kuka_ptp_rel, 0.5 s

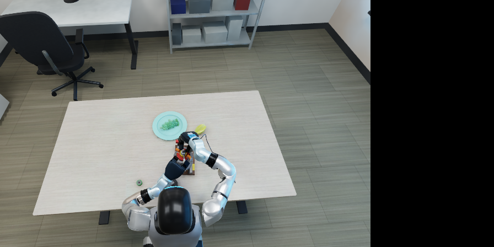R joints -90 -50 64 -1 11 48 27, 342 -50 236, -40 59 -71, 89 45 -13, 9, tips -53 75 111, -48 90 118, -62 49 36. L joints -37 27 -54 -24 77 25 15, 277 -48 220, 71 -44 -56, 10 -72 69, 13, tips 0 71 122, 0 92 128, 42 42 54. Camera -154 -32 1215, 56 -3 -83, -7 -100 -1

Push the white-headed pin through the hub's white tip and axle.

R: PTP_REL {A1 0.07, A2 -0.01, A3 0.29, A4 0.09, A5 0.16, A6 -0.07, A7 0.16}
R: GRIP(0.0)
L: PTP_REL {A1 -0.12, A2 -0.10, A3 0.05, A4 1.96, A5 -0.70, A6 -0.67, A7 2.05}
L: GRIP(0.0)
